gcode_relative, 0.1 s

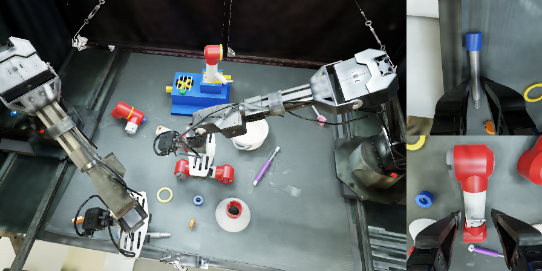R -69 -1 44, 1 -2 -100, 100 0 1, 46. L -270 131 17, 0 3 -100, 99 16 1, 12. Camera -426 -59 777, 53 9 -84, 15 -99 -2

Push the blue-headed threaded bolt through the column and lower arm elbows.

T1 G91 G1 X-0.2 Y-0.8 Z3.7 A0.0 B0.0 C0.0 S48.0
T2 G91 G1 X0.0 Y0.0 Z0.0 A0.0 B0.0 C0.0 S0.0
